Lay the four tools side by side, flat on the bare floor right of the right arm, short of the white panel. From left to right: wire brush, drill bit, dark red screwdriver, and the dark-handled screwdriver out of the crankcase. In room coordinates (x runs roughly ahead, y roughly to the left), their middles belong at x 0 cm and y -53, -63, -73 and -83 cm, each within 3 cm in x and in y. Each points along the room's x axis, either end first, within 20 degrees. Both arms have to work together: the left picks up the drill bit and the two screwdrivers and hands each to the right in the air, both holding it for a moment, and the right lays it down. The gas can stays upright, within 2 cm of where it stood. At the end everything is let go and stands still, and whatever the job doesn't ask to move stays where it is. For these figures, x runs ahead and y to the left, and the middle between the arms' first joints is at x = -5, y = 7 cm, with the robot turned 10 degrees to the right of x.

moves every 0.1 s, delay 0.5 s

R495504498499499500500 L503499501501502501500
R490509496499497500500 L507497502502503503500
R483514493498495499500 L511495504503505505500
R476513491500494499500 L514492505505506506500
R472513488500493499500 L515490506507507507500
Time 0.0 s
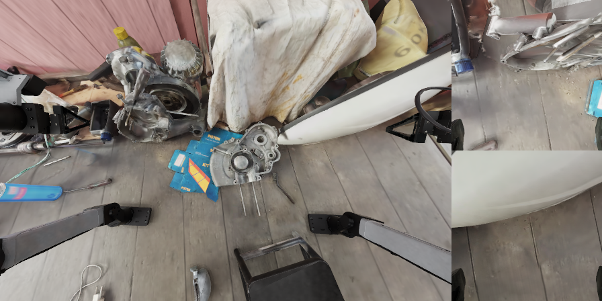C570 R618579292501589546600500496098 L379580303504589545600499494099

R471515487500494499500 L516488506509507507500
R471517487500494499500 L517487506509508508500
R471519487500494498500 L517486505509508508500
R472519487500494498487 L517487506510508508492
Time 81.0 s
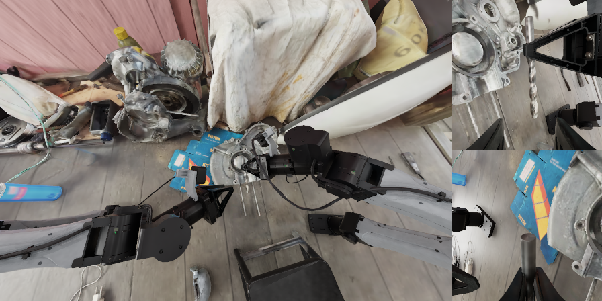C570 R509602272421560510559573533009 L494597256575547547561424477039

R545500499504504492492 L480500495500497501500
R545501500504504491492 L479500495500497501500
R545502500503503491492 L479500495499497501500
R545504501503503491492 L481501495499496501500
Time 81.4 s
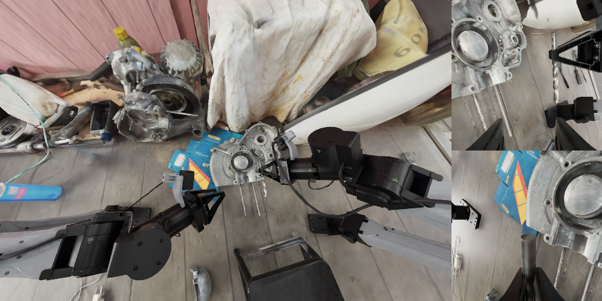C570 R523602269426567511566568531009 L488594253575546547561424477039

R545504502503502492492 L484502496500496501500
R545505501502501492492 L489505499500496501500
R543506501501500492492 L493507502500497501500
R541506500501498493492 L496508503500497502500
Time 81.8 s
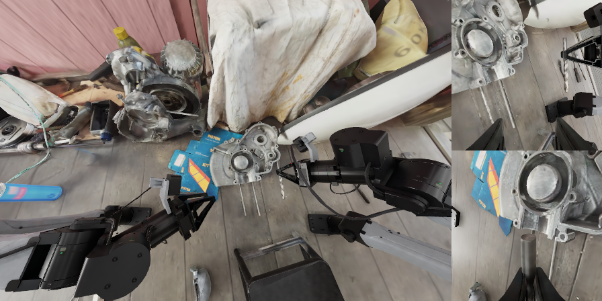C570 R538603268434574514574561527009 L482592250575546547561424477039

R540506500501497493492 L497509502500497502500
R540505499501496494492 L498508502500497502500
R540505499501496494492 L498508502500497502500
R539505500501496494492 L499507502
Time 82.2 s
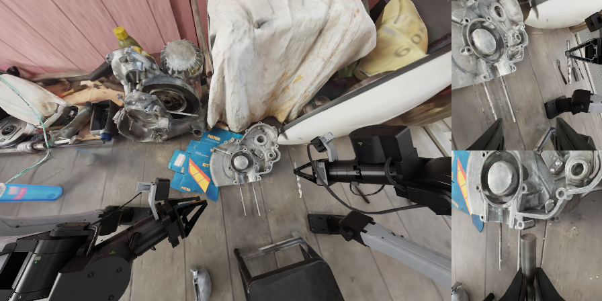C570 R553606269444581516582553522009 L478590248576546547560423478039

R538506501501495494492 L499506501
R538508501501495494492 L500505500
R539509502500495494492 L501505500
R539509501500495493492 L501503500
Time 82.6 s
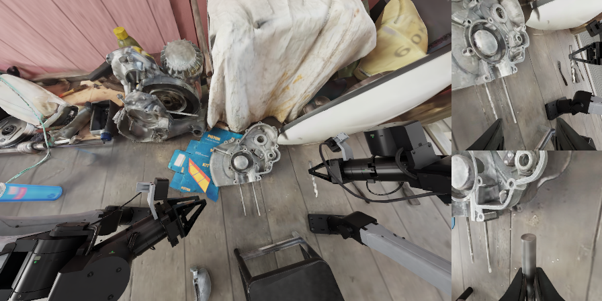C570 R568610270452587514587546517009 L477590248575546548561423478039

R540510501499495492492
R541510501500495492492
R542511500500496492492
R543510500499496492492
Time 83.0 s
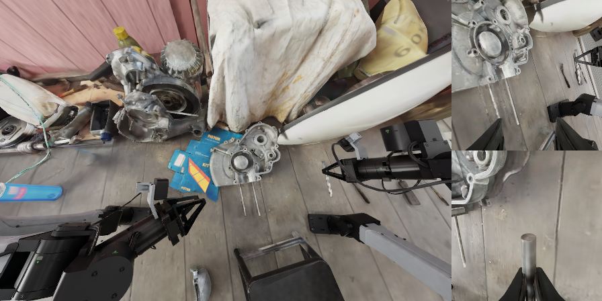C570 R581612270458590512590540515009 L477591249574547549562424480039

R542511498498496492492
R542511498498495491492
R543510499499495491492
R544510499499496491492
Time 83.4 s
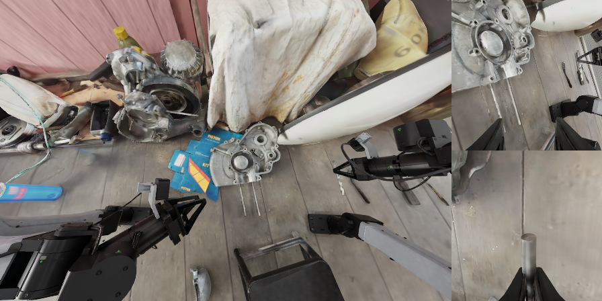C570 R595617271464593510593535514009 L477592249573547549562424480039

R545510500499496491492
R545509501500497491492
R545508502500497491492
R545508502499497491492
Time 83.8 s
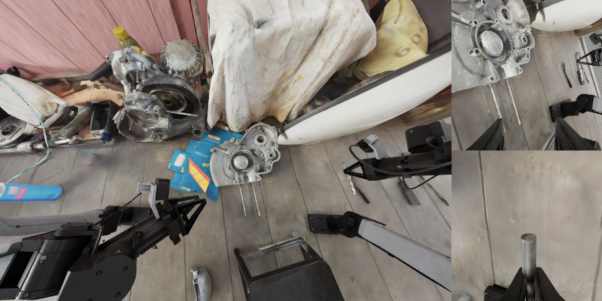C570 R608621271470595507595529513009 L477592249573547549562424480039

R545508501499497491492
R546508500499497491492
R546508499498497491492
R546509500498497491492
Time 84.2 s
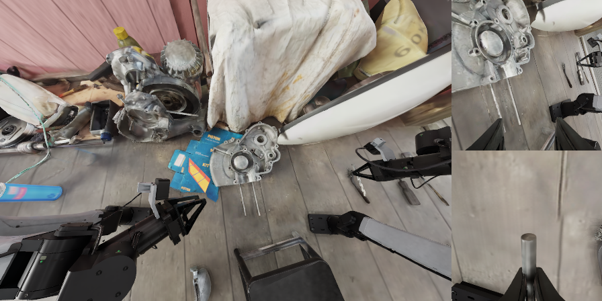C570 R621627270476597505596524512009 L477592249573547549562424480039

R546509499498498491492
R546510498498498491492
R545510498497498492492
R544512498497498492492
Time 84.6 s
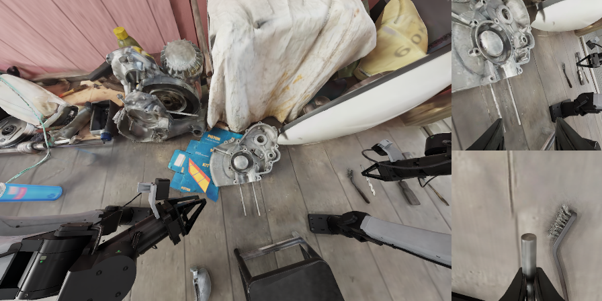C570 R635631271482598503598517512009 L477592249573547549562424480039

R542513498497499492492
R531507497498499494492
R524509498498499495492
R520511499499499496492
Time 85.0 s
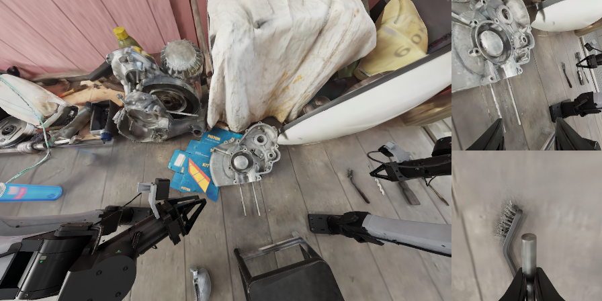C570 R648636271490599502599510513009 L477592249573547549562424480039

R519513499498499496492
R515512497498500498492
R510510496
R507509496
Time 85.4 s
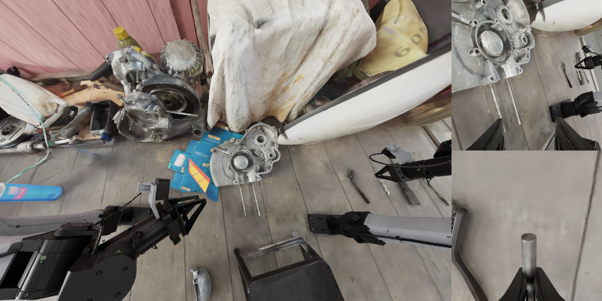C570 R659642270495600500599505513009 L477592249573547549562424480039

R504509496
R501511494
R500512493497500500492
R499512492497500501492
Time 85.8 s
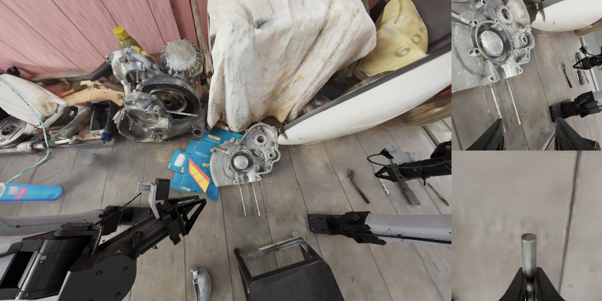C570 R663646271498600501599502514009 L477592249573547549562424480039

R499510492497501501492
R499507493497501501492
R499505493497501501492
R500504494
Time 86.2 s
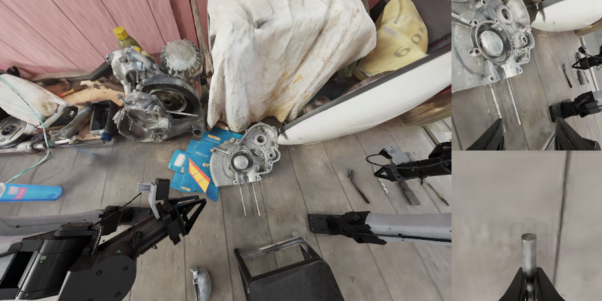C570 R665649272500600502599500514009 L477592249573547549562424480039

R500503494
R500503494
R500502495
R499501496
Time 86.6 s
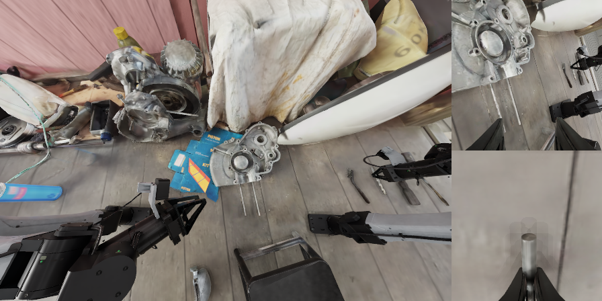C570 R665651272499600501599501515009 L477592249573547549562424480039

R499501497
R499501498
hold
hold
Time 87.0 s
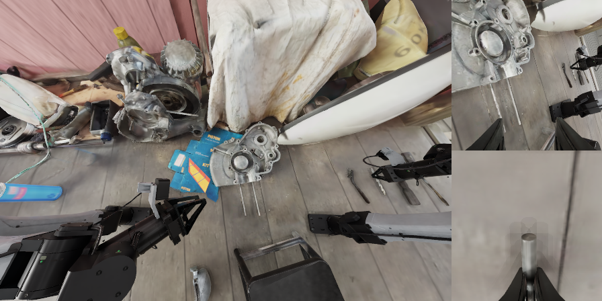C570 R665651271499600500599501514009 L477592249573547549562425479039

R500500500500500500534
R500500500500500500534
R500500500500500500522
hold
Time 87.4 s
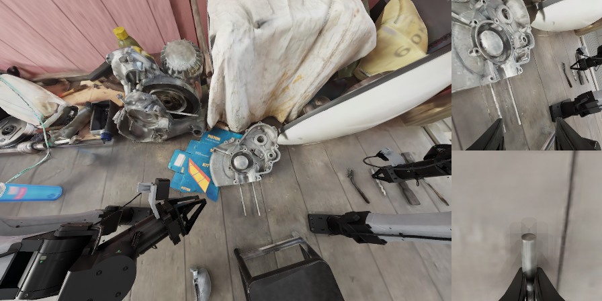C570 R665651271499600499599501514009 L477592249573547549562425479039

hold
hold
R500490500
R500480501
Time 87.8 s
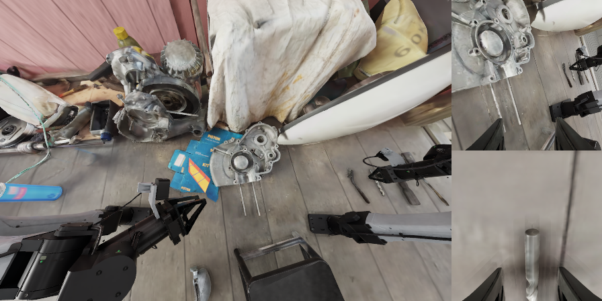C570 R665651270499600499599501514041 L477592249573547549562425479039

R505461506503500499500
R514442514507500496500
R520430521511500494500
R521426524514500493500
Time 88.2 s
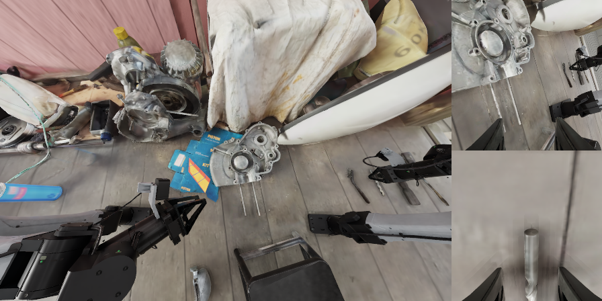C570 R665651270499600499599501514041 L477592249573547549562425479039

R519428527516500495500
R517430527516499496500
R515437526516499497500
R513445524515499498500
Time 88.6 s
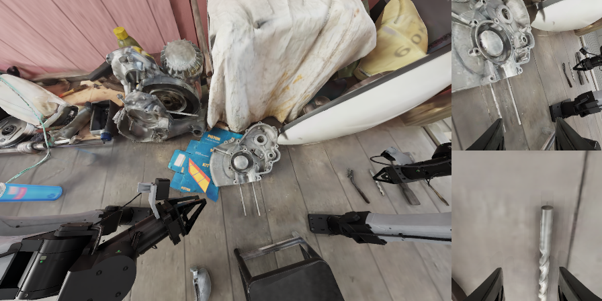C570 R664643269493600495599507513041 L477592249573547549562425479039

R508466518511499499500
R505483514508499500500
R501493509505499501500
R501493507504499500500
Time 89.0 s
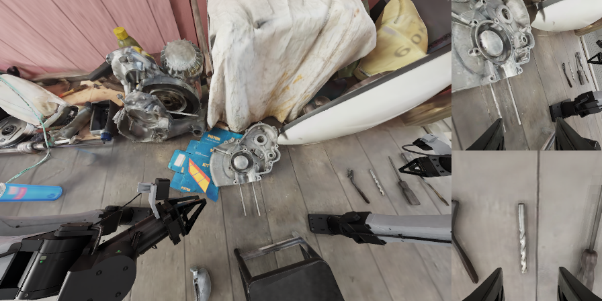C570 R669623274496600505599503513041 L477592249573547549562425479039

R501491507504499500500
R501491507504500499500
R501493506504500499500
R500496504
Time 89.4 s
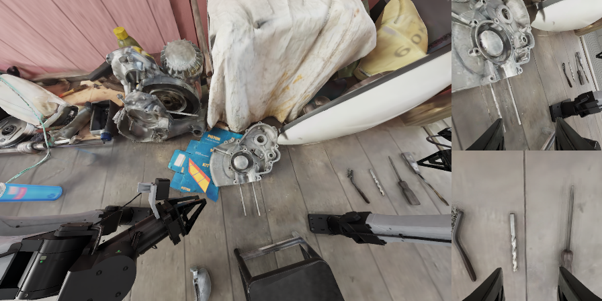C570 R672614278497599512599501513041 L477592249573547549562425479039

R500497502
R501497501
R501497501
R501497500
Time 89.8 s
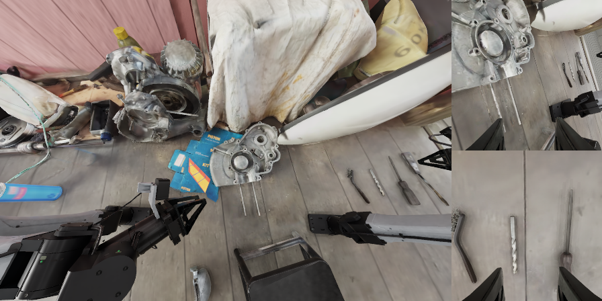C570 R672612279497599514599501514041 L477592249573547549562425479039

hold
hold
hold
hold
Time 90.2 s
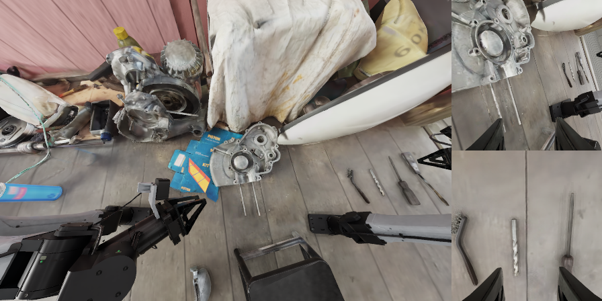C570 R672612279496599516599502514041 L477592249573547549562425479039

hold
hold
hold
hold
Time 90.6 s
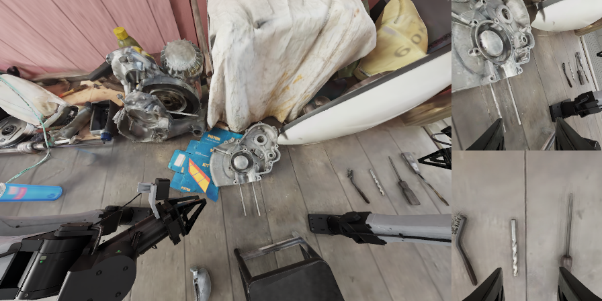C570 R672612279496599516599501514041 L477592249573547549562425479039

hold
hold
hold
hold
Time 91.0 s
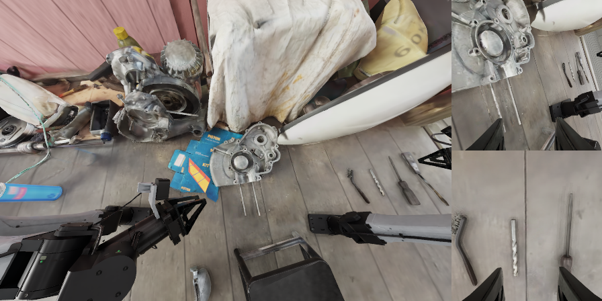C570 R672612279496599516599501514041 L477592249573547549562425479039

hold
hold
hold
hold
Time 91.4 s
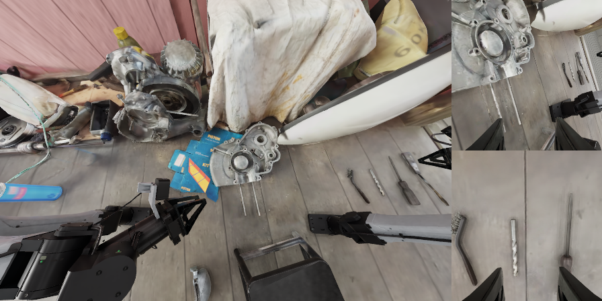C570 R672612279496599516599501514041 L477592249573547549562425479039

done
